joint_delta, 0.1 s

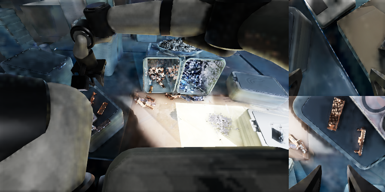R joints -91 -9 -69 -74 -7 -16 -83, 404 248 246, 9 1 -100, -2 100 1, 33. L joints -28 134 -46 -91 51 -89 -99, 194 480 302, -21 -31 -93, -82 58 0, 89. Torso joints 555. Base. Camera 64 61 531, 68 0 -73, -1 -100 -1

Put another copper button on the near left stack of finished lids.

R500500499498502500501501 B500500500
